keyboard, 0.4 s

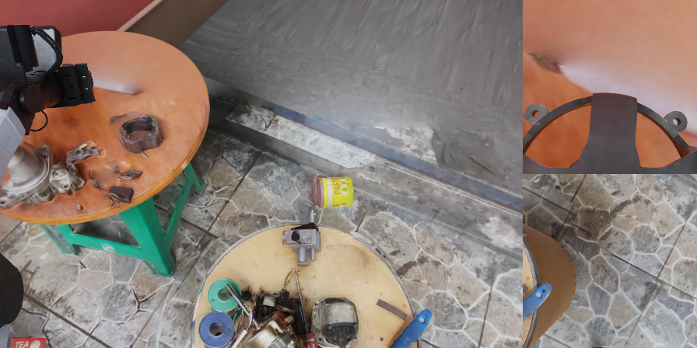R 374 412 180, 0 90 45, 100 0 1, 98. L -368 550 572, -8 61 79, 99 -3 13, 82. Camera 705, 0 83 55, 100 0 0

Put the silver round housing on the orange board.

L> f12 w3 x41
